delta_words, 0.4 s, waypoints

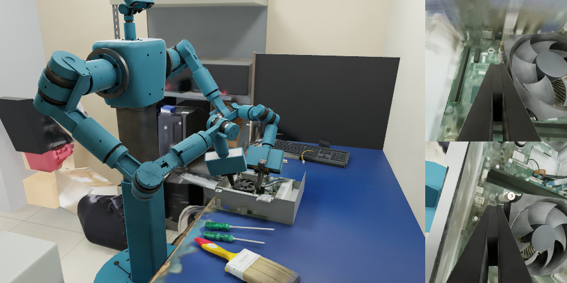R 77 595 1169, 24 90 35, 97 -21 -13, 0. L 177 598 1142, -27 70 -67, -94 -3 34, 0. Camera 671, 0 34 94, 100 0 0

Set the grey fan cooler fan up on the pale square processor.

R down 5 tipnear 3 tipleft 1 L left 3 down 5 away 1 tipnear 3 tipleft 1
